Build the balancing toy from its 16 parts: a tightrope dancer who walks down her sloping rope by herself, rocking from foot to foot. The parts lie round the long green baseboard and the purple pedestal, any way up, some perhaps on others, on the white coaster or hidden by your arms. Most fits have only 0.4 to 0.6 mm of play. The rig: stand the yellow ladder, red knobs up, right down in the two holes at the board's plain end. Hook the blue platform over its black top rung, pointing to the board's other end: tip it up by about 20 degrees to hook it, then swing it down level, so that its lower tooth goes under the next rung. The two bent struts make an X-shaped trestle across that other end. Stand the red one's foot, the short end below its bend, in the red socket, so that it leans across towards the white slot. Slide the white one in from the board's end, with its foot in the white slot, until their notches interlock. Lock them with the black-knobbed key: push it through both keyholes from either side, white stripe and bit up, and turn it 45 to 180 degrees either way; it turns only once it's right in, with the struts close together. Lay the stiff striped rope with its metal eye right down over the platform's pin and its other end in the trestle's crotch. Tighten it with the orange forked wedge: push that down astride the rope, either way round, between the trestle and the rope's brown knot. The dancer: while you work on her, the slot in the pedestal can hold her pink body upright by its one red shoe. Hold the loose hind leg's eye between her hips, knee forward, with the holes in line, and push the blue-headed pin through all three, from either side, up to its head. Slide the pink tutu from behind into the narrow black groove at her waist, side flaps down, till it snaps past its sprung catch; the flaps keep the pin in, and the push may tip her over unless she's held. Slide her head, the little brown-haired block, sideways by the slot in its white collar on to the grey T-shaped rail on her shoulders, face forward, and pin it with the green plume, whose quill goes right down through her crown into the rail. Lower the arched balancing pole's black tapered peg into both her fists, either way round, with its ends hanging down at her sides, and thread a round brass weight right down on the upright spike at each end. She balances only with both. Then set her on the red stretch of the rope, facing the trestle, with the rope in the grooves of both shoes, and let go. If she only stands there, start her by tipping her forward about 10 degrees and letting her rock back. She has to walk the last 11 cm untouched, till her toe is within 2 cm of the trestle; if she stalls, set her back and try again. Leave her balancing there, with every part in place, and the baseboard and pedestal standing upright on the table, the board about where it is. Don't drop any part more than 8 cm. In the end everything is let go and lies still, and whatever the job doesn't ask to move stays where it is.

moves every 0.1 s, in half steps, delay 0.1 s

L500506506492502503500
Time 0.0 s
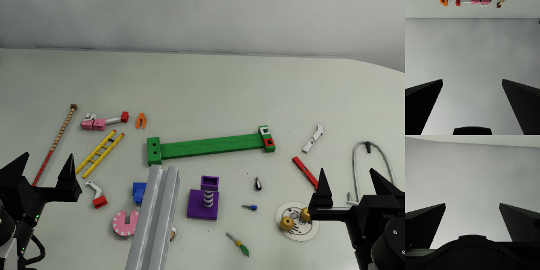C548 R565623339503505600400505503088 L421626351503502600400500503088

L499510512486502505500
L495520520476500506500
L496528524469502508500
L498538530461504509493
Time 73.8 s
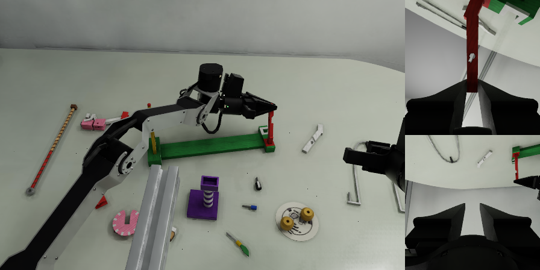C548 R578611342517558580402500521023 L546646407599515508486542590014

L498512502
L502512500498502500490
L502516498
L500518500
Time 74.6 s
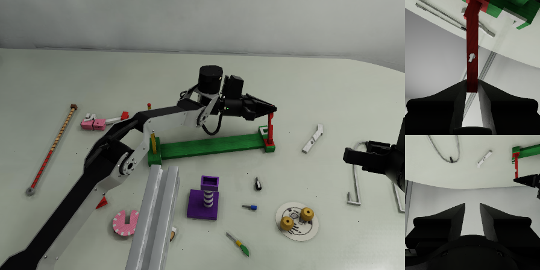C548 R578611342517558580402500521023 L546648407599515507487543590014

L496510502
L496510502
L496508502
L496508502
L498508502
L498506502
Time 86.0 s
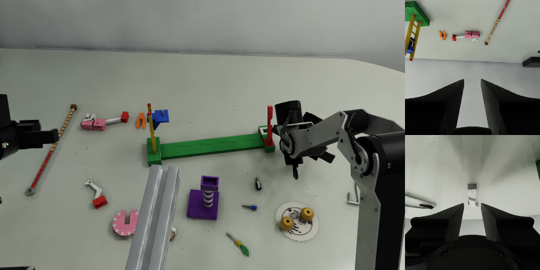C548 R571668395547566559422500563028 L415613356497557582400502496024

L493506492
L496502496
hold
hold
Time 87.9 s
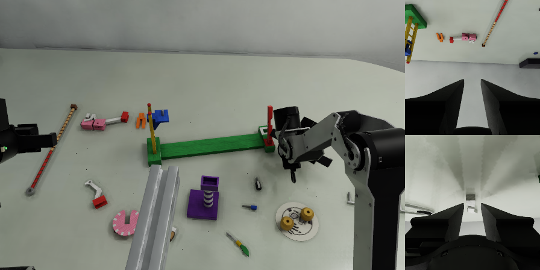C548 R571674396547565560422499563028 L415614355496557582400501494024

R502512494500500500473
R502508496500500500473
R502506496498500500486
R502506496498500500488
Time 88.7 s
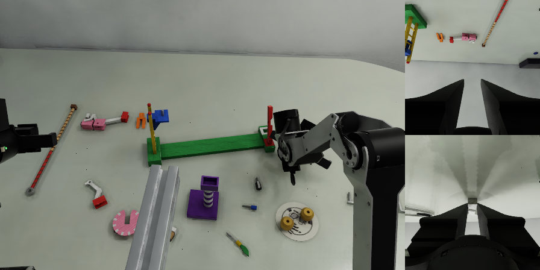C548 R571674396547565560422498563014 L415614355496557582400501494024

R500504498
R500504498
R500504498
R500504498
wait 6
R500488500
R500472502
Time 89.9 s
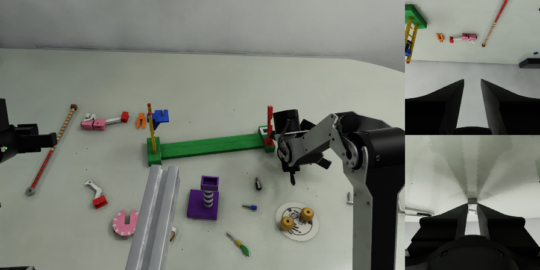C548 R571674395547564560422498563014 L415614355496557582400501494024

R496458502498496496490
R491446511500492496490
R489442515497488492490
R488436523497484490490
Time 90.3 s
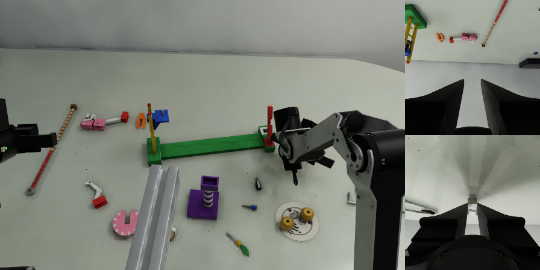C548 R571672393548568556420508559013 L415614355496557582400501494024

R486442525495480488490
R484450523491476485490
R484456521489474483490
R482458521489474485490
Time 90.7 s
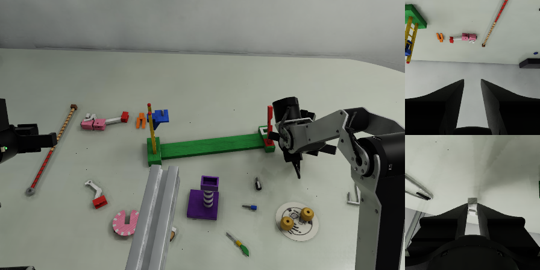C548 R569667394547569555413525543013 L415614355496557582400501494024

R484458521489476485490
R484456523489476483490
R484458521489474483490
R484460521489474483490
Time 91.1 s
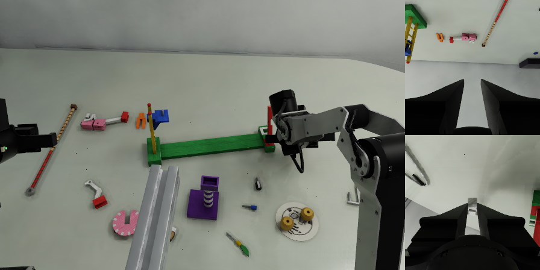C548 R567664395546571552412542521013 L415614355496557582400501494024

R485462519487476483490
R484460521487476483490
R482460521487476483490
R484460521489476483490
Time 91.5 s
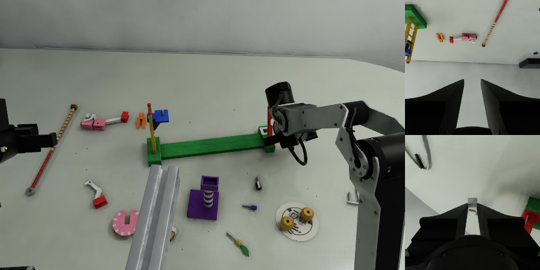C548 R565661396546574549416554498013 L415614355496557582400501494024

R484462521489476481490
R485464519487476481490
R483464519487474483490
R485462519487476483490
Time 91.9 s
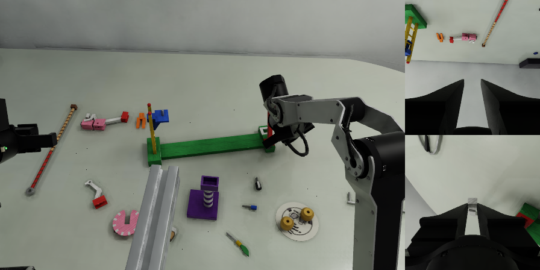C548 R563659397548574547427563474014 L415614355496557582400501494024

R485462517489476483490
R483462519489474481490
R483462517487476481490
R483462517487476483490
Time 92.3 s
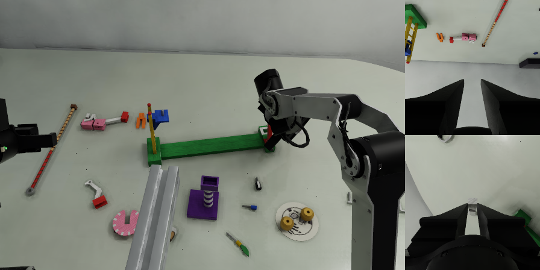C548 R561656397550575544443567452014 L415614355496557582400501494024

R483462519487476483490
R485462519487476481490
R485464519487474481490
R483464517487474483490
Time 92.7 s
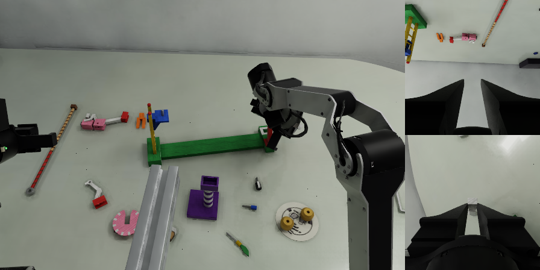C548 R559654399552574542463564432014 L415614355496557582400501494024

R485464515487476483490
R485462517489476483490
R483464517489476483490
R483464515487476483490
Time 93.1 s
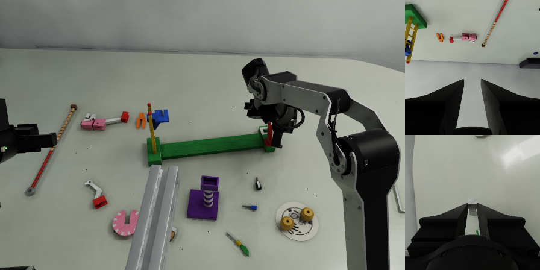C548 R557651399555573540485556419014 L415614355496557582400501494024

R483464515487476483490
R483464515487476483490
R479470514491480485490
R475476514493482488490
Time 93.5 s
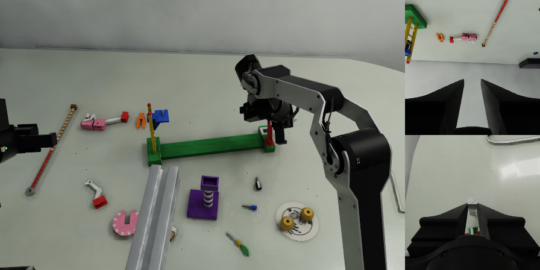C548 R555649400558572539505545411014 L415614355496557582400501494024

R473482510497488492490
R477484510502494496490
R478484508504494498490
R485482509506496500490
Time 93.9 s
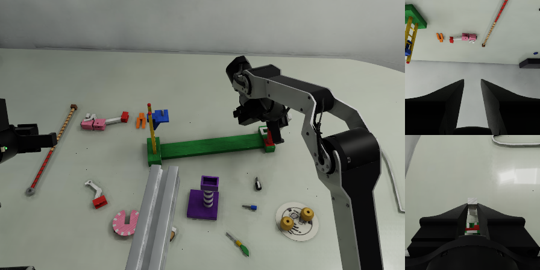C548 R551650400558571539513539409014 L415614355496557582400501494024

R484482507506498502490
R484484507506500502490
R482486507508500501490
R487482509508500501490
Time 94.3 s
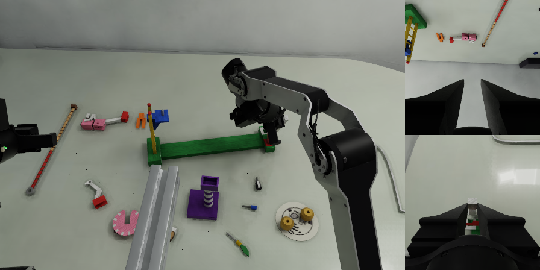C548 R549651400559571539514539409014 L415614355496557582400501494024

R491482509506500502490
R493482509506500504490
R493482509506500504490
R495482508506500502490
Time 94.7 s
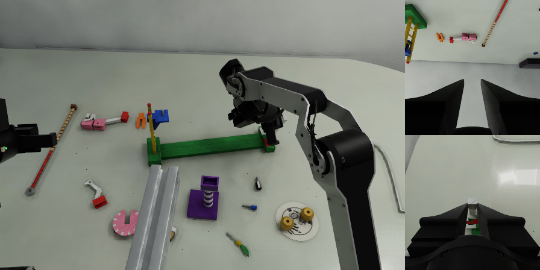C548 R549651400559571539513539409014 L415614355496557582400501494024

R495480508506500502490
R494484506506500502490
R498488504
R500492502
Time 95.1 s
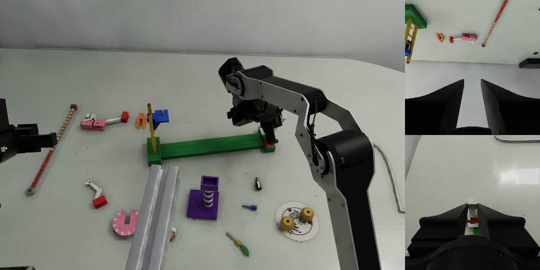C548 R548650400558571540513540410014 L415614355496557582400501494024

R500494502
R500496502
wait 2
R496498502
R490498501500500502490
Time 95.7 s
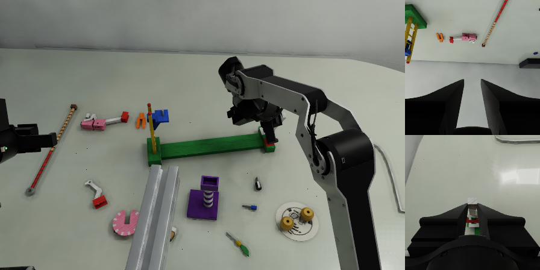C548 R548649401558570541513542410014 L415614355496557582400501494024

R490502501
R494504498
R496506496
R496506494
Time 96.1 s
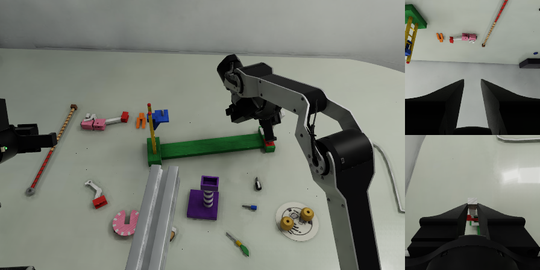C548 R547648401558570542513543410014 L415614355496557582400501494024

R494504494
R494502494
R492504497
R492506499
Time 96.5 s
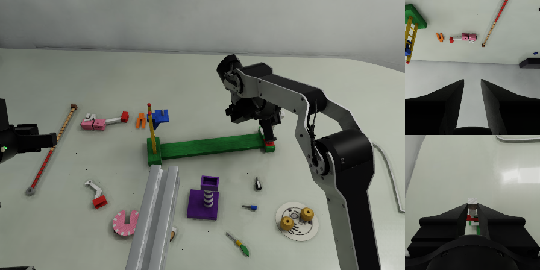C548 R547648401558570541512543410014 L415614355496557582400501494024

R492508501
R492508501
R492508499
R492508499
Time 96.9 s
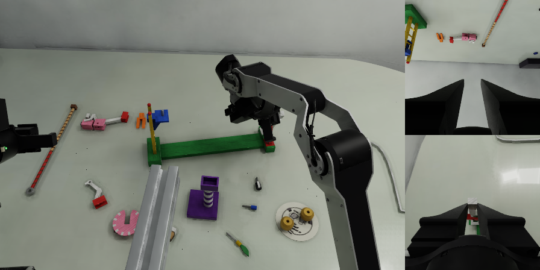C548 R546648401558570541513542410014 L415614355496557582400501494024

R494504496
R494502494
R492504497
R490506501
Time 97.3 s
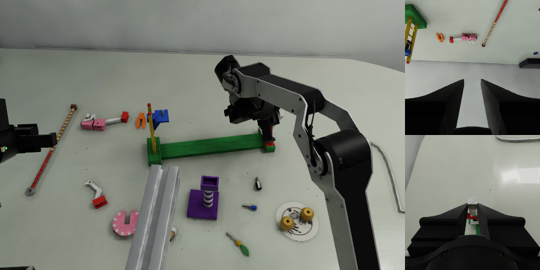C548 R546648401558570541513542410014 L415614355496557582400501494024

R492508501
R496506500
R496504500
R496504500
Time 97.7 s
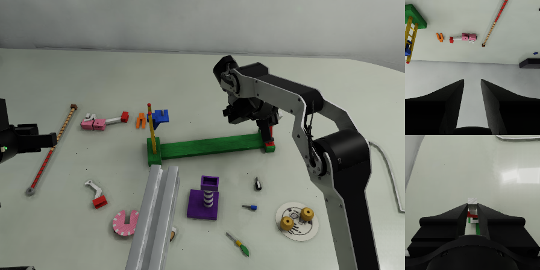C548 R545648400558570541513542410014 L415614355496557582400501494024

R496504500
R498504500
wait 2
R498504500
R500508500
R500510500
R500510500
R500510500502500500490
R502508498
R502504498
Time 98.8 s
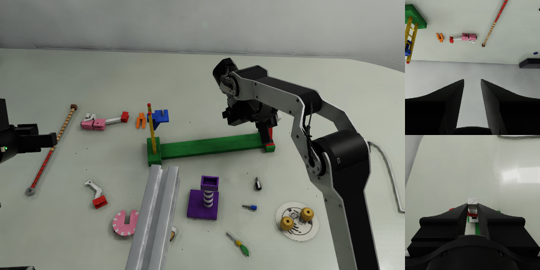C548 R545650400558570542513542410014 L415614355496557582400501494024

hold
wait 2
R498498500
R494496500
R492494499
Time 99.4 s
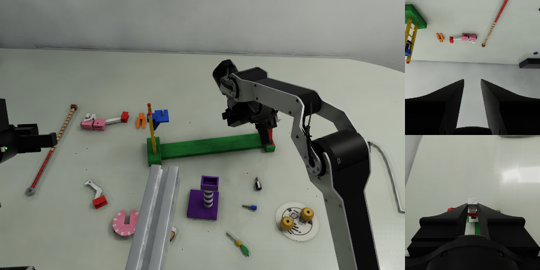C548 R545650400558570542513543410014 L415614355496557582400501494024

R492494499
R492494499
R494494498
R494496500
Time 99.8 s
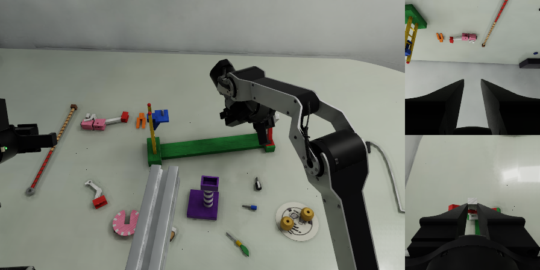C548 R543650400558570542513543410014 L415614355496557582400501494024

R494498500
R492498501
R492500501
R492498499
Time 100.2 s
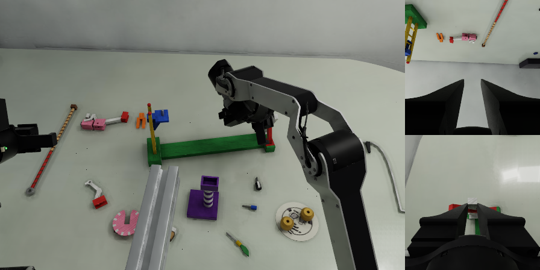C548 R543650400558570541513542410014 L415614355496557582400501494024

R490496499
R492494499
R492494499
R492496501
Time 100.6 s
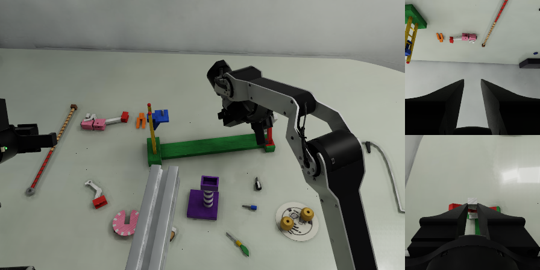C548 R543650400559570541512542410014 L415614355496557582400501494024

R492496499
R492496499
R494498498
R494498500
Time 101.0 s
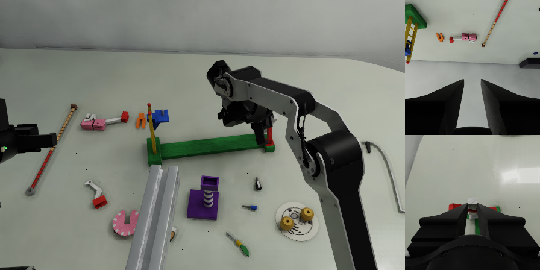C548 R542650400559570541513542410014 L415614355496557582400501494024

R494498498
R494498498
R496498500
R496498500
R498498500
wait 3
R502500502500500500514
R502500502500500500512
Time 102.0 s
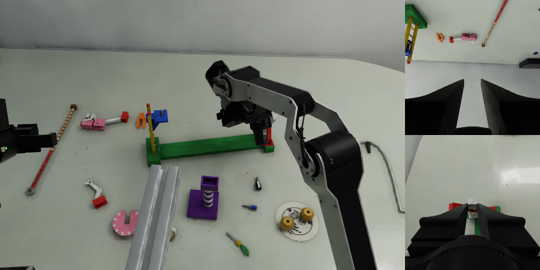C548 R541650400558570541513542410015 L415614355496557582400501494024

R506500502500500498509
R516506499
R514508499
R514506499
